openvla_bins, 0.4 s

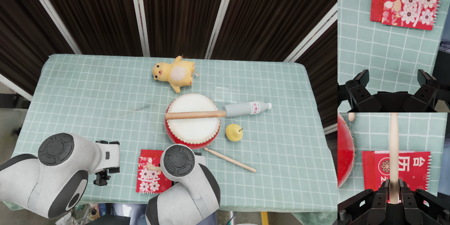R 24 219 703, 1 35 94, -5 93 -35, 15. L -225 191 675, 1 36 93, 10 93 -36, 85. Camera 827, 1 -37 -93

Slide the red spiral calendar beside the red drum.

106 124 141 128 128 128 0 94 120 124 127 126 129 255
